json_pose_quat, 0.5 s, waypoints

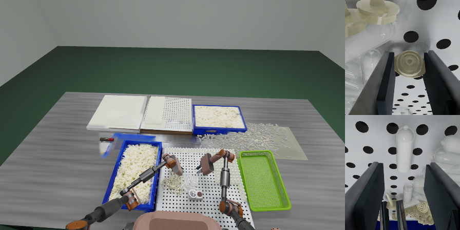R 543 -154 49, -4 49 -87, -100 -6 1, 28. L 552 -27 22, 13 -41 -90, 95 30 0, 20. Camera -58 7 1268, 71 5 -71, 6 -100 -1
{"right": {"position": [0.543, -0.154, 0.049], "rotation": [0.168, -0.703, 0.665, 0.188], "gripper": 0.028}, "left": {"position": [0.552, -0.027, 0.022], "rotation": [0.177, 0.575, 0.787, -0.132], "gripper": 0.020}}

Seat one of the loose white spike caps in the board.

{"right": {"gripper": 0.027}, "left": {"position": [0.568, -0.023, 0.049], "rotation": [0.192, 0.681, 0.704, -0.064], "gripper": 0.009}}
